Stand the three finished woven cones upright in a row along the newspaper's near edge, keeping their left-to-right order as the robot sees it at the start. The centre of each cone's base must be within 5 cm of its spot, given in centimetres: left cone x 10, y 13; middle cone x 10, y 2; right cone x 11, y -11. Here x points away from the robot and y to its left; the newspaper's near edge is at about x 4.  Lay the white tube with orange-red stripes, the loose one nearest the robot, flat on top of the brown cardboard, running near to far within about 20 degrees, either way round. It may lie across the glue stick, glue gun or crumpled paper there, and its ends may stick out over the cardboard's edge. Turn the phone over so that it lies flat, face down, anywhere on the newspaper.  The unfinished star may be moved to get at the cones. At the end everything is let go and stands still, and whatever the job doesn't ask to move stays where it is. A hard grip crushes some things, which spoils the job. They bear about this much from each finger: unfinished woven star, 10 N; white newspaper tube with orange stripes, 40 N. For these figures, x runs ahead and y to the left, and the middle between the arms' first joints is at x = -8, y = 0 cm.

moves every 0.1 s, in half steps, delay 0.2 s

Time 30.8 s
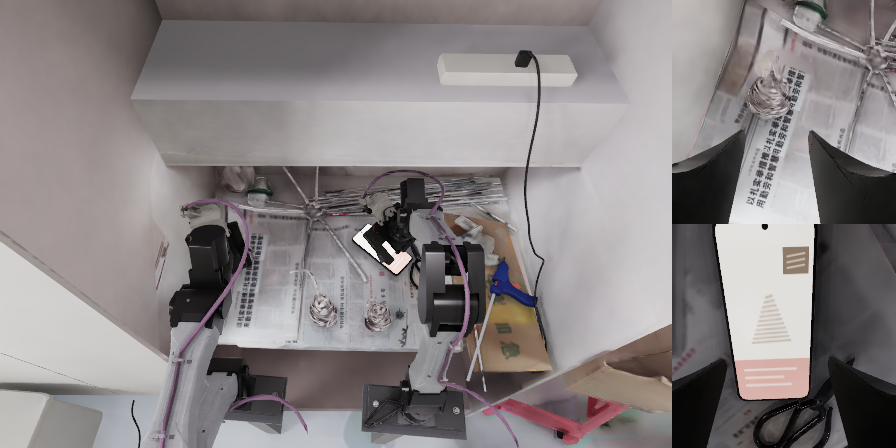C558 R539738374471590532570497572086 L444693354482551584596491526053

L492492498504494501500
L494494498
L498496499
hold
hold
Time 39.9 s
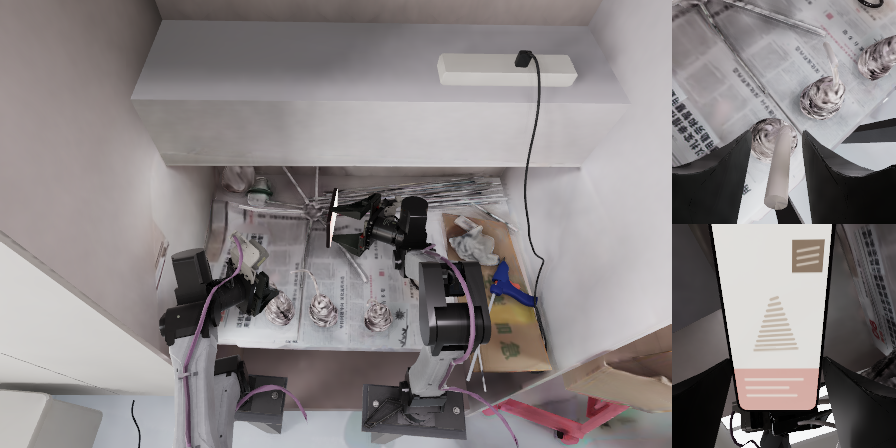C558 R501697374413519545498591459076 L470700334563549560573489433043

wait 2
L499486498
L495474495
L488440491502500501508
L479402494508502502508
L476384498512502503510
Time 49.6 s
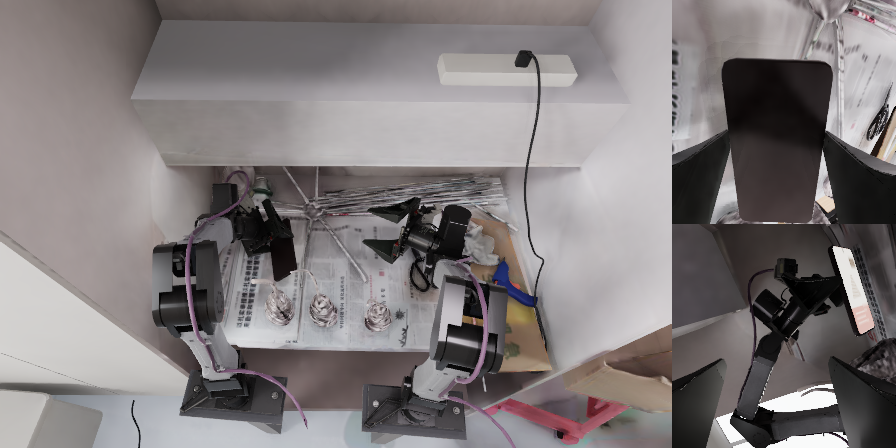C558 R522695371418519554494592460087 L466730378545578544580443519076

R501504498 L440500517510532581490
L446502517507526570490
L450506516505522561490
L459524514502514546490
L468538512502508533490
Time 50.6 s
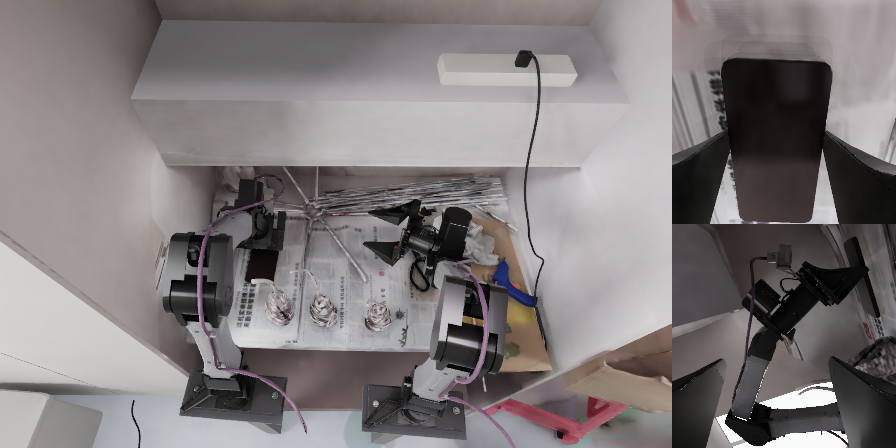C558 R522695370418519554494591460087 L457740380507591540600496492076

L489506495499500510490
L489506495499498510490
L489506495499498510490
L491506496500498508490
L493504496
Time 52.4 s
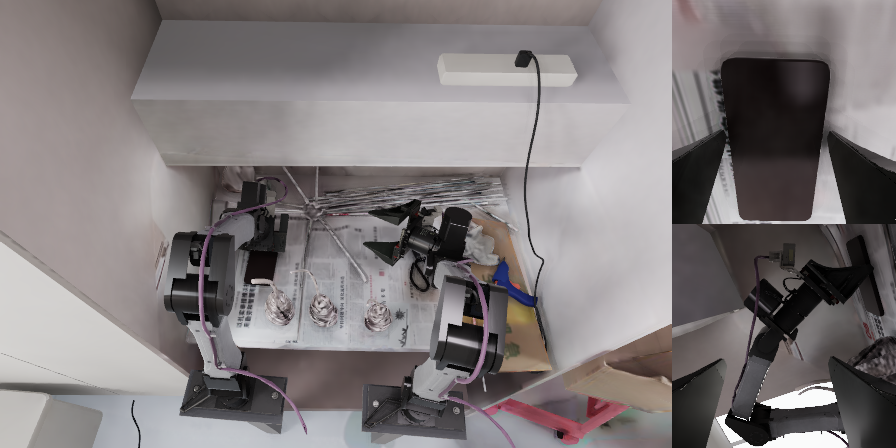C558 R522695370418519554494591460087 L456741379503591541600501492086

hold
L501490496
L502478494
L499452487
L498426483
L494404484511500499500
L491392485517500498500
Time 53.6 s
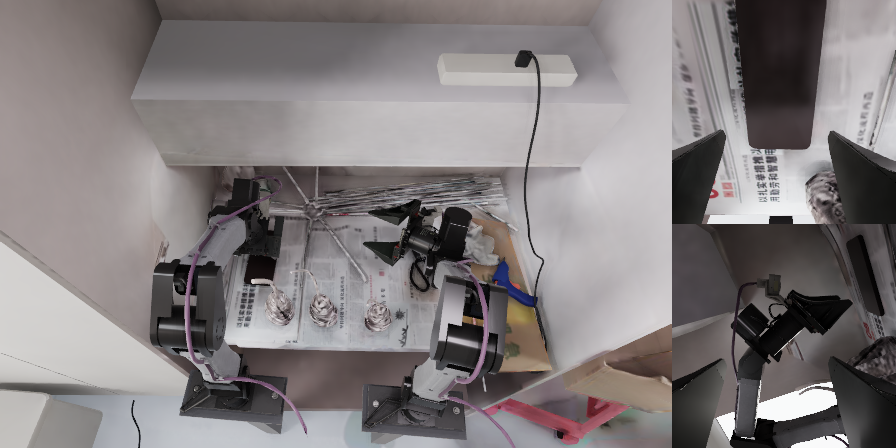C558 R522695370418519554494591460087 L454727368502593536600501491087

L498476514511500497500
L500474515511500497500
L500474515511500499500
L500478515509500498500
L498484514507500498500
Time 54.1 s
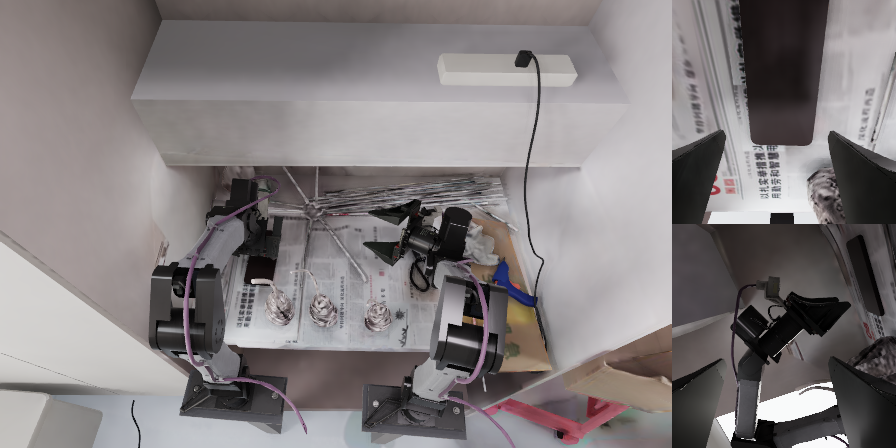C558 R522695370418519554494591460087 L454726367502593537600502492087

L499488512
L503488513
L505488512
L505490512
L504492509
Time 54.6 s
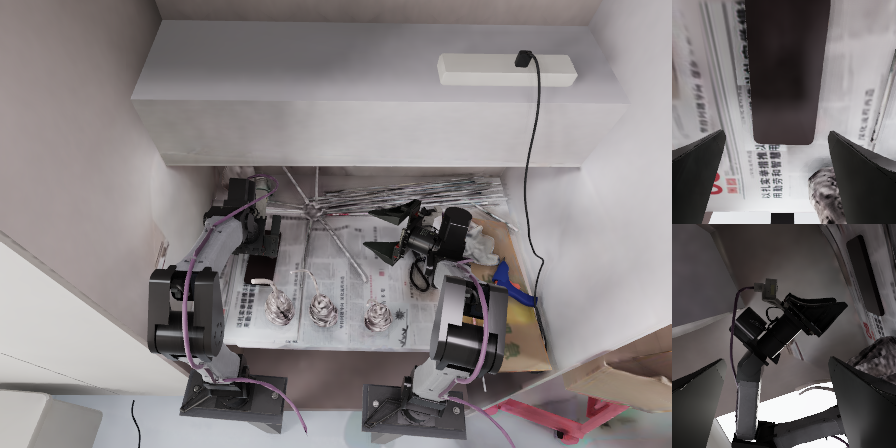C558 R522695370418519554494591460087 L453725368502592538600501492087

L502494507
L501498502
hold
hold
hold
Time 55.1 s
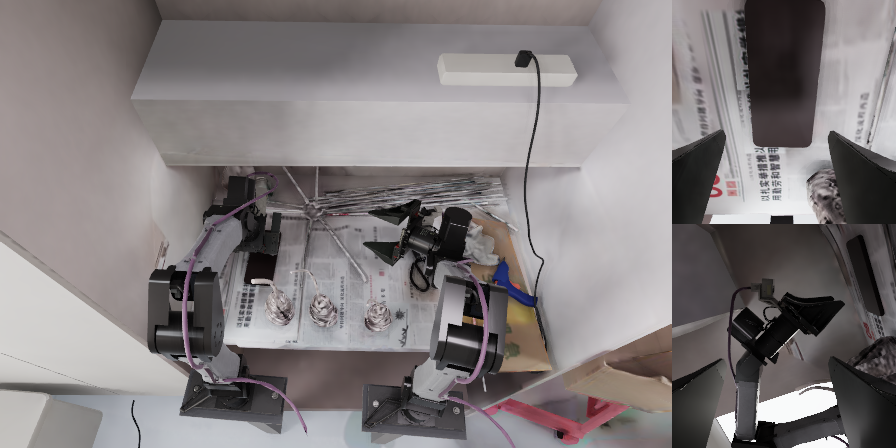C558 R522695370418519554494591460087 L454724369503592540600501492087

hold
hold
hold
hold
hold
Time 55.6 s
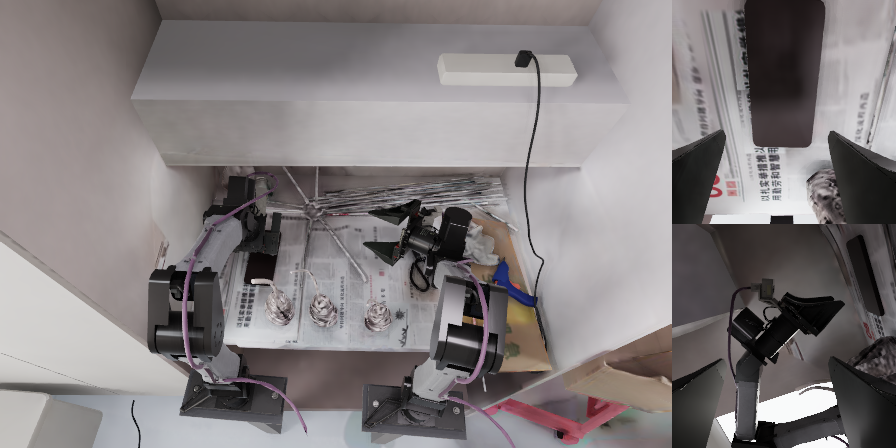C558 R522695370418519554494591460087 L454724369503592540600501492087

hold
hold
hold
hold
hold
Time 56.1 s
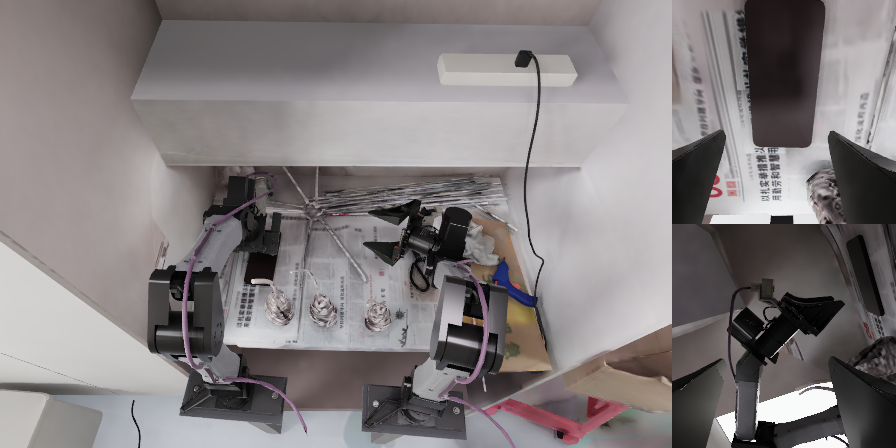C558 R522695370418519554494591460087 L454724369503592540600501492087

done
